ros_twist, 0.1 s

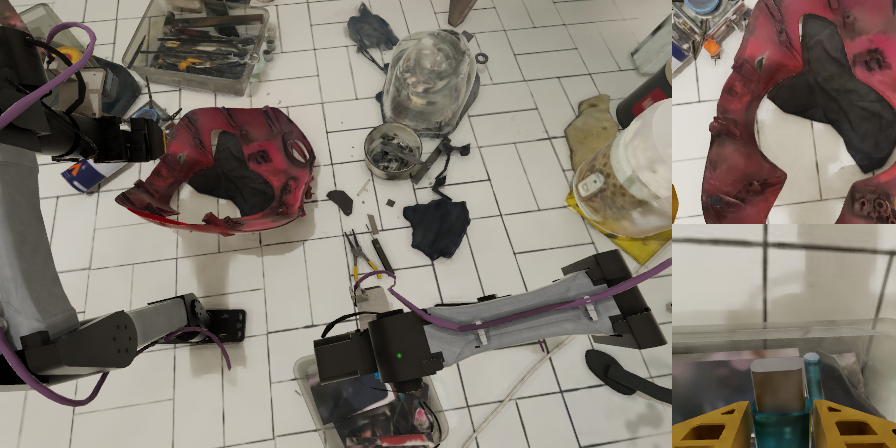R -50 -58 122, -1 0 -100, 18 -98 0, 23. L 272 350 303, 48 -1 -88, 0 -100 1, 93. Camera -44 19 769, 34 -2 -94, -3 -100 1

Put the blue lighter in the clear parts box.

right_twist: {linear: {x: -0.132, y: 0.036, z: -0.156}, angular: {x: -0.03, y: -0.01, z: 0.17}}
right_gripper: {position: 0.000}
left_twist: {linear: {x: 0.000, y: 0.000, z: 0.000}, angular: {x: 0.00, y: 0.00, z: 0.00}}
left_gripper: {position: 0.093}
